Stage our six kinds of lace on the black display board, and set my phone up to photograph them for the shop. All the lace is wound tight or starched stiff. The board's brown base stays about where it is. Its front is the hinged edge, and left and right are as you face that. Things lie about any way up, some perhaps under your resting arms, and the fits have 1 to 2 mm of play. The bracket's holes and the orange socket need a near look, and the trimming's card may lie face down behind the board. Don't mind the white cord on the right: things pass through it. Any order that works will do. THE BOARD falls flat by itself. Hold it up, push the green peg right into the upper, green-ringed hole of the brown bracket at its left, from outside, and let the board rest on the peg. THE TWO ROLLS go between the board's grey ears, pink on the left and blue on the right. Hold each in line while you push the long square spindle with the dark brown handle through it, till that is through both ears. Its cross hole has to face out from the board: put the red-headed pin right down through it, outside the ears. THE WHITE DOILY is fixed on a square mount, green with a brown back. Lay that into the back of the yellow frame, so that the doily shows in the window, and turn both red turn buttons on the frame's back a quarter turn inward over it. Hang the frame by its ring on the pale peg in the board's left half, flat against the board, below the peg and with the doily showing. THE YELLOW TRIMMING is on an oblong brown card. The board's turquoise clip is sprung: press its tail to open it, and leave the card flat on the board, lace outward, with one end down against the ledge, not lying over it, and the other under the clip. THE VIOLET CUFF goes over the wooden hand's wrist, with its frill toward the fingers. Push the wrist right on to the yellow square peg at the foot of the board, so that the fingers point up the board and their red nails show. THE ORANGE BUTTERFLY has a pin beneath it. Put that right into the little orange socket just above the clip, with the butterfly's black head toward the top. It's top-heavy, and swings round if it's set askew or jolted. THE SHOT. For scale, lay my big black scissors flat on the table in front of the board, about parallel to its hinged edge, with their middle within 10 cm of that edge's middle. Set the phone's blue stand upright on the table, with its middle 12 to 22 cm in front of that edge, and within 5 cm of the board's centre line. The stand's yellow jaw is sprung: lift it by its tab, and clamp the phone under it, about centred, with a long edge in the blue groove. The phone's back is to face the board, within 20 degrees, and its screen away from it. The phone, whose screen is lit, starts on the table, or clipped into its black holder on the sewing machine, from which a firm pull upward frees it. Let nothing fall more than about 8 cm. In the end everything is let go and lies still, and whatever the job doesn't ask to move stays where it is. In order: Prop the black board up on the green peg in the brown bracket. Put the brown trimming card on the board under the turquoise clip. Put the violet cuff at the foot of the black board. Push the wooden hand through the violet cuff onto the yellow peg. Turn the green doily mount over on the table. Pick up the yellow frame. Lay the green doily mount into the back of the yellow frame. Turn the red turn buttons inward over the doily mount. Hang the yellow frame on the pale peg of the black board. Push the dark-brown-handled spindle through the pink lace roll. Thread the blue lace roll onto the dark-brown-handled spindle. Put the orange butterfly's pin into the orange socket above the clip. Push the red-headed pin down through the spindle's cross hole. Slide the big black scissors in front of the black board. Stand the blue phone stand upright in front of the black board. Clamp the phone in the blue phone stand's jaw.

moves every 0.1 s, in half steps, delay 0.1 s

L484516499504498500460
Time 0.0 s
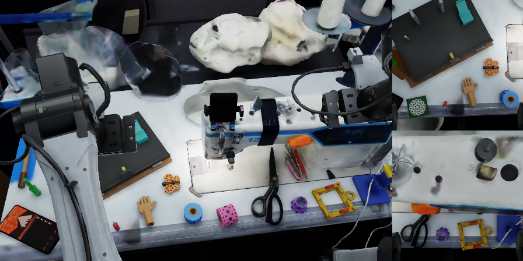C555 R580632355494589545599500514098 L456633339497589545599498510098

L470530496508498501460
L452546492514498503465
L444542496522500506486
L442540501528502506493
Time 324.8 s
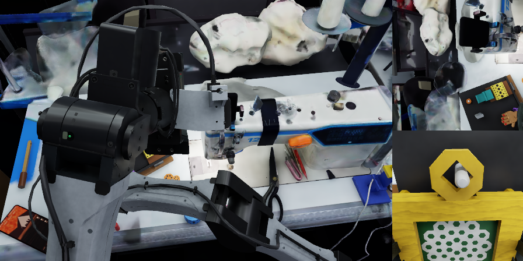C555 R431685349459566563584500555084 L495600339531563571505573432098

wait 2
R502502500
R502504500
R504506500
R506508502
R506508500500500500514
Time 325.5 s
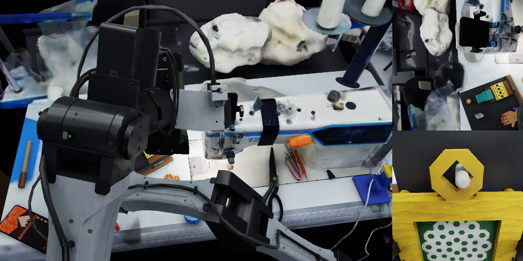C555 R431685349459566563583499555084 L495600339531563571505573432098

R506508500500500500514
R506506500500500500511
hold
R500500496
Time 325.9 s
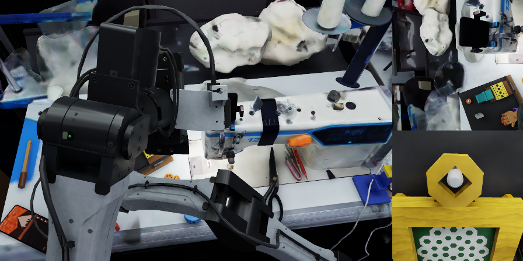C555 R432686350459566563584499555096 L495600339531563571505573432098

R500498494
R502490494
R505486492
R509482491
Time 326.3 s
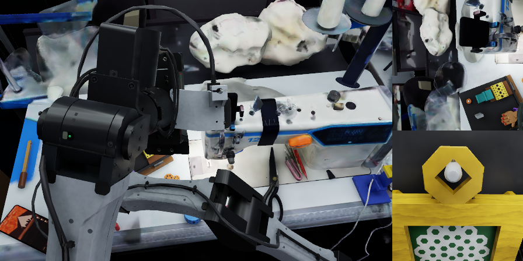C555 R432687350459566563583499555096 L495600339531563571505573432098

R511478487
R515474483
R518470479
R516470481
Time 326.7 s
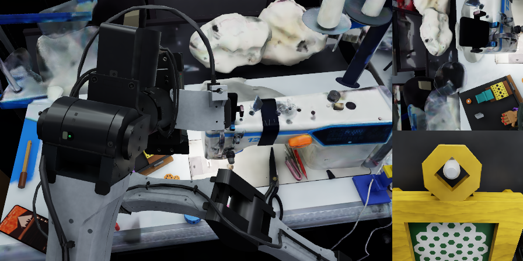C555 R432687349459566563583499556096 L495600339531563571505573432098

R513474487
R509472491
R505468492
R505466492
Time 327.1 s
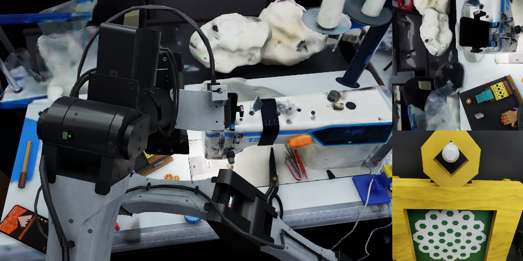C555 R434687348460567562583498556096 L495600339531563571505573432098

R505466492
R503466492
R500472496
R500486498
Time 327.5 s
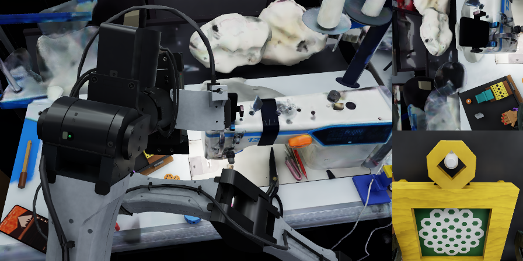C555 R434684347459567562583499556096 L495600339531563571505573432098

hold
R502504504
R500504504
R500504504
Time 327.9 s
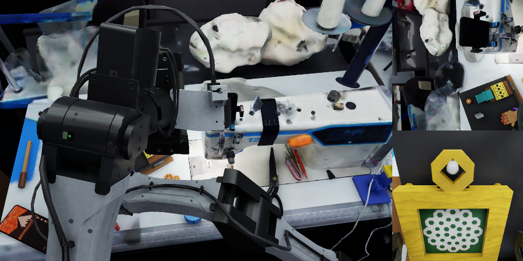C555 R434683347459566563583499555096 L495600339531563571505573432098

R500504502
R498504502
R498504502
R498504502
R498504502
R498504502
R498504502
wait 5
R500500498 L480498504498494500460
R505496492 L457498511496488498460
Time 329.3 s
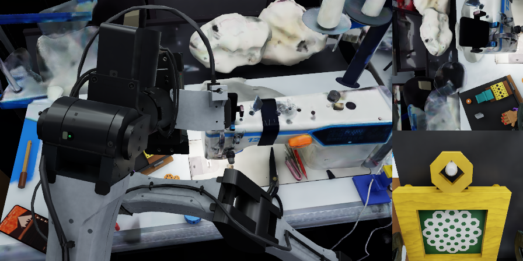C555 R434682347459566563584499555096 L495600339531563571505573432089

R507492489 L434496521496482498465
R509490485 L426494528494482498486
R511486483 L425496530494484498493
R513486483 L454498520494492498500
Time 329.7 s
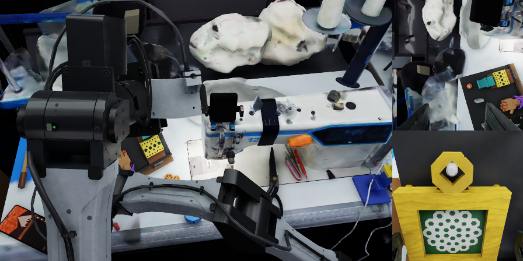C555 R434682347459566563584499555096 L483599343523564573515572432045

R527476486 L455506514494494498500
R541464489 L445504512494492496500
R549452492 L422504516494484496500
R533446495502502506500 L447504514496490498500
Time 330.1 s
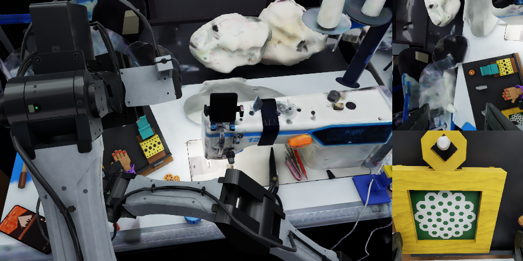C555 R438684345461568562583497555096 L472599346517565574522570432045

R543456517501502508500 L453512512494492496500
R557474537502502506500 L447516512494492494500
R576490548 L426520516494484494500
R559484545 L445516516496490496500
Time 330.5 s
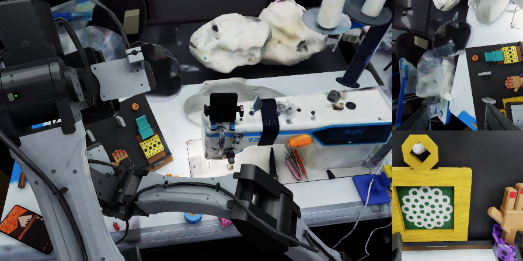C555 R445681347462567564584497554096 L462601348512567573530568433045

R540476531500496506500 L448520518496490494500
R529474516499492508500 L442524519497488492500
R530480506500490506500 L424532524497484492500
R524482504500492506500 L442528523496490494500
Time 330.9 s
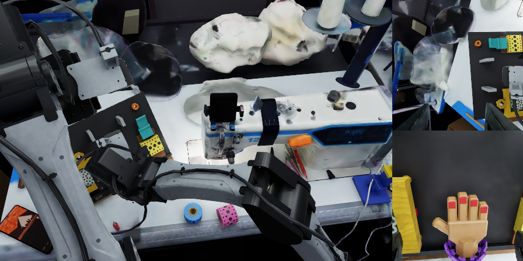C555 R453681354463567565585497552096 L452604350507568573538565434045

R512480501500494506500 L442532525498490494500
R504480498500494506500 L440532523501488492500
R503482492498494504500 L426540522499482490500
R505484490498494504500 L442528519500486494500
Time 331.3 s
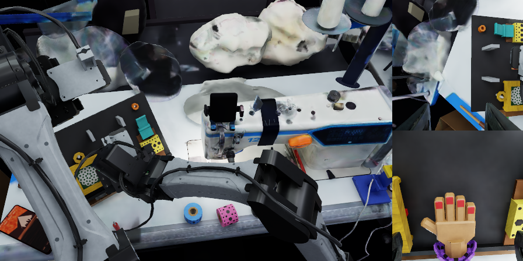C555 R455681356462566565585497552096 L442610352504570571546562436045

R505484490498494504500 L444534522501486492500
R505484492 L440540521501484490500
R500488496 L426550520499480486500
R500498498 L442536517501484490500
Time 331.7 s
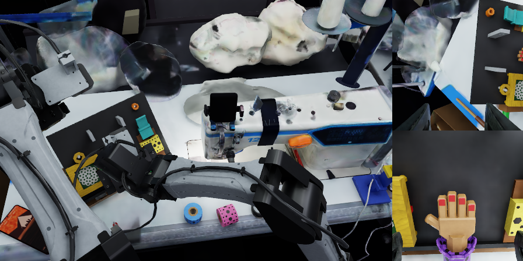C555 R455678355459566564584499554096 L433616353501572570553559439045

R500506498 L444542518501484488500
R502508498 L445548516501482488500
R502504500 L433558513501478486500
R502504500 L447542514501484490500
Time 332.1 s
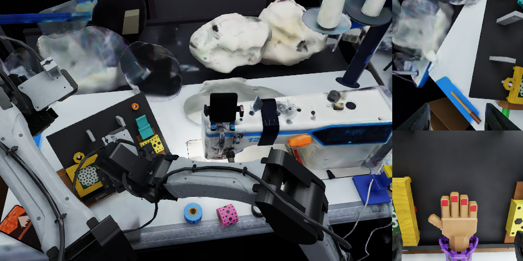C555 R455678354458566563583500555096 L424624354498573569562555443045

R502504500 L445544514503482488500
R502504500 L443550512503482488500
L433564507501478484500
L447548508501482488500
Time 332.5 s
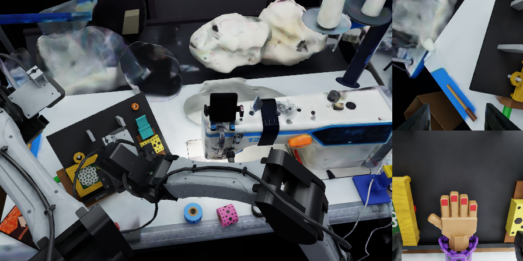C555 R455678354459566563583500555096 L416632355496574568569551449045

L447550508503482486500
L447554506503480486500
L438568499503476482500
L450554502501482484500
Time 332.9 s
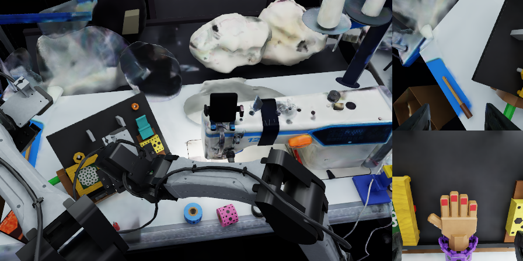C555 R455678354459566563583500555096 L409640354494574567577546456045

L450556502503482484500
L450556500505480484500
L444570494504476480500
L456556497503480484500
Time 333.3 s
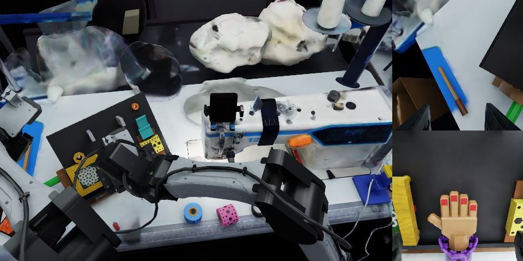C555 R455678354459566563583500555096 L402649353492575566584540464045

L456558497503480482500
L458562495506478480500
L451574490506474478500
L449588486504470474500
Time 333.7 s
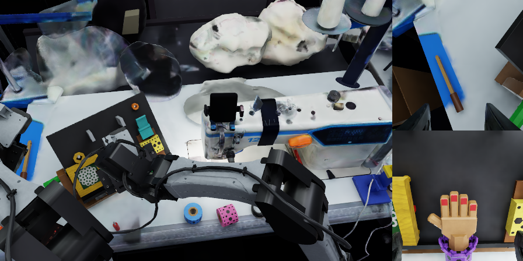C555 R455678354459566563583500555096 L396658351491575565591533474045

L451588486506470474500
L457576487508472477500
L461576487510472475500
L463578485510470475500
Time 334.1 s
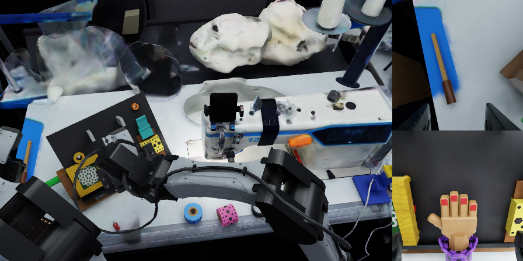C555 R455678354459566563583500555096 L389672347491576564597522488045

L469572487510472477500
L473574486510474477500
L477568486510476479500
L479564486510478481500
